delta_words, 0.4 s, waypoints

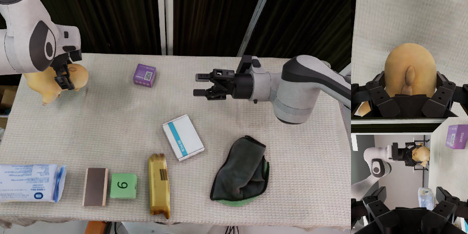R 70 676 362, -100 1 2, 1 100 -1, 85. L -332 741 430, 0 100 -1, 21 -1 -98, 77. Camera 843, 1 93 36, 100 -1 0

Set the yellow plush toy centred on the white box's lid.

R right 4 down 1 tipaway 0 open 1 L right 53 up 10 near 34 cw 8 close 40
